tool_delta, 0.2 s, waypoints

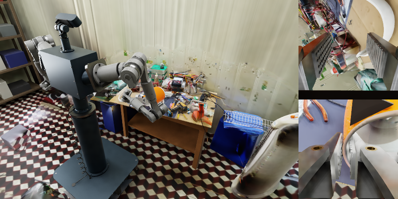R -56 834 1265, 39 54 74, 91 -35 -22, 7. L -310 798 1358, 72 43 54, -54 84 4, 43. Camera 910, 0 54 84, 100 0 0

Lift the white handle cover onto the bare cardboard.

R498498500499501500493 L500500500500500500502
